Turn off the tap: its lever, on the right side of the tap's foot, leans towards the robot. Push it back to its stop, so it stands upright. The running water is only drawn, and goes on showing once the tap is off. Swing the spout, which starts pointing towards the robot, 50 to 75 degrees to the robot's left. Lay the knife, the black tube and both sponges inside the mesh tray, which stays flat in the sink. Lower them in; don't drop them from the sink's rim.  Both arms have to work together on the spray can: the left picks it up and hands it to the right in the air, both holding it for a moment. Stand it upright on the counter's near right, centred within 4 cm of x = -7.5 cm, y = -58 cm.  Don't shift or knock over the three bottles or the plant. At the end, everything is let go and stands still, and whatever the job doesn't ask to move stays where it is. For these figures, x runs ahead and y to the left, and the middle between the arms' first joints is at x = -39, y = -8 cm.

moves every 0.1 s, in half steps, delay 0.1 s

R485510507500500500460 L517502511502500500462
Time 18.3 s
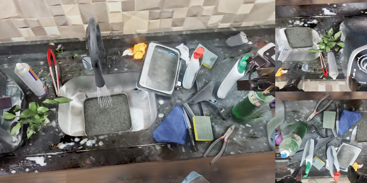C564 R581651327495589545400498494087 L402646313499587549400501497088

R469522515500500500460 L534502523502500500462
R437544531500498502460 L563504543506498501462
R412564545 L585506559508498501490
R381584560500496502460 L602508573508498501472
R360600570500496502460 L614508580510498501487
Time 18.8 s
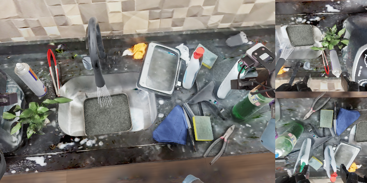C564 R573656331494589544400497493049 L409647319499586551400501496049

R343610577502496502460 L622510582510498501500
R335616580502496502460 L623510585510498501500
R331618582502496504460 L625510585510496501500
R326620584502496504471 L625508585512496501500
R326622584502496504486 L627506585512496501500
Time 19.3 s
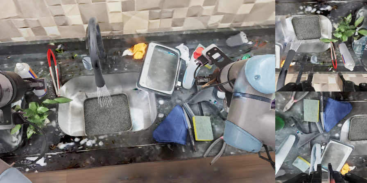C564 R550673343492589545400496491008 L427648331498583555400501495050

R326622584500496504492 L627506585512498501500
R327622582 L627508585512498501500
R327622582500496502500 L627508585512498501500
R327622582 L625508585510498503500
R326620584502496502500 L625508585510498503500
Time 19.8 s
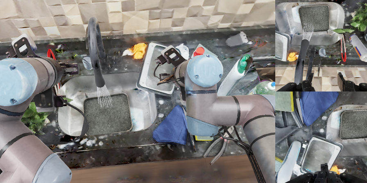C564 R524691356490589544401494489000 L446650344496580560400500493050

R326620584502496504500 L612506578510498501500
R326620584502494504500 L599506569508498501500
R335614580505486510500 L570504548506498501500
R343608579507478515500 L545502532
R351602578512464525500 L527500518
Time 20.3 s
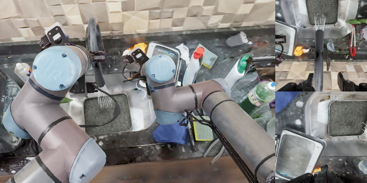C564 R499708369486588545402492485000 L460651354495577563400500492050

R357596578515452533500 L513500509
R369586575517446538500 L508500505
R382578572519442540500 L504500502
R408558573516456529500
R430542574510470521500
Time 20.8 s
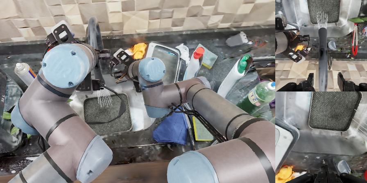C564 R479722380459580544411477460000 L462651355495577564400500492050

R452526574507482513500
R468516576503492506500
R480508575
R486504575
R492504574
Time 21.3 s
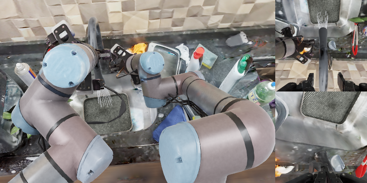C564 R473724391452576544416474452000 L462651355495577564400500492050

R500500500
R500500500500500500500
R500496496
R500494496
R500496496
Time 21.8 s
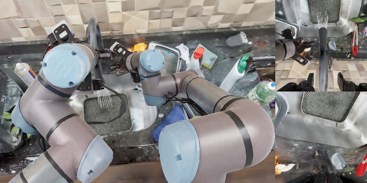C564 R473724391452576544416474453000 L462651355495577564400500492050

R500496496
hold
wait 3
R499504494
R499508488
R500512482
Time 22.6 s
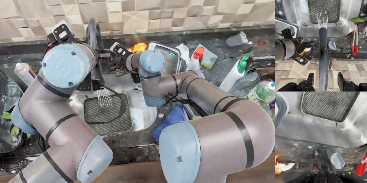C564 R473723390452576544416474452000 L462651355495577564400500492050

R500514478
R500518478
R502518482
R501516488
R500512496
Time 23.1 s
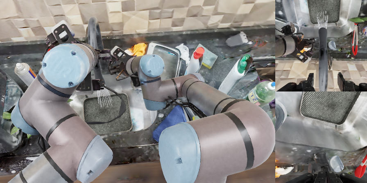C564 R473725387452575544416474452000 L462651355495577564400500492050

R500510504
R499508512
R498506520
R498502526
R497502530
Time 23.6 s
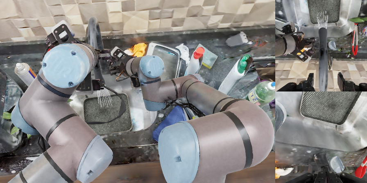C564 R472726388452575545416474452000 L462651355495577564400500492050

R499502532
R499502532
R499502534
R499502534
R497502534
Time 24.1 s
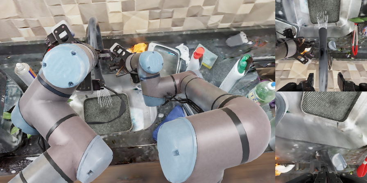C564 R472726393452575545416474452000 L462651355495577564400500492050

R497502534
R497502534
R499502534
R499502534
R500502526
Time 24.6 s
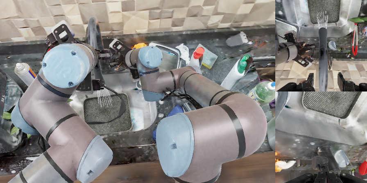C564 R472726397452575545416474452000 L462651355495577564400500492050

R500504518
R501504510
R499504506
R500504504
R500504502
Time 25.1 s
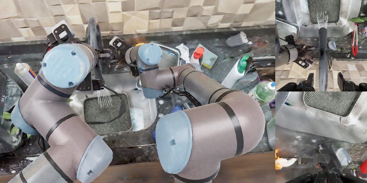C564 R472726400452575544416474452000 L462651355495577564400500492050

R500504502
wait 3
R500500502
R500500504
R500498504
R500498504
R499498506
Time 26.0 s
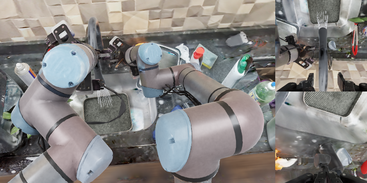C564 R472726400452576544416474452000 L462651355495577564400500492050

R500498504
R499500506
R499500506
R500500504
R499500506
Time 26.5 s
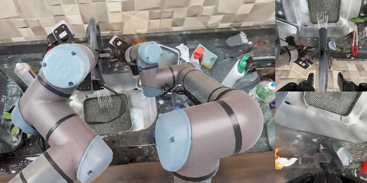C564 R471726401452576544416474452000 L462651355495577564400500492050

R499500506
R500498504
R499498506
R499498506
R500498504
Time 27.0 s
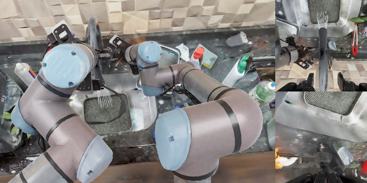C564 R471726402452576544416474452000 L462651355495577564400500492050

R499500506
R499500506
R500500504
R499500506
R499500506
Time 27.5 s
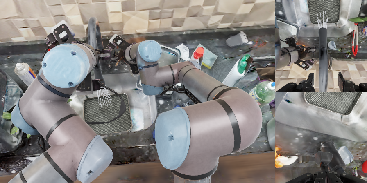C564 R471726403452576544416474452000 L462651355495577564400500492050

R500500504
R499498506
R499498506
R500500500
hold
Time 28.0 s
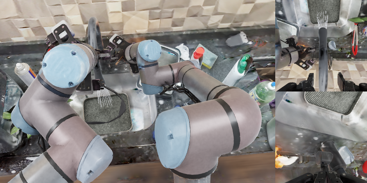C564 R471727403452576544416474453000 L462651355495577564400500492050

R500498498
R502498496
R502498494
R502498494
R502498496
R500496498
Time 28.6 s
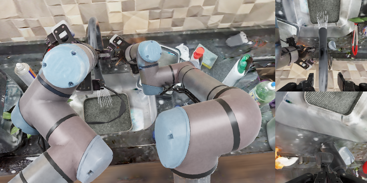C564 R472727403452576544416474453000 L462651355495577564400500492050

R500496498
R500496498
hold
hold
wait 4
R516496475498500500540 L498520518
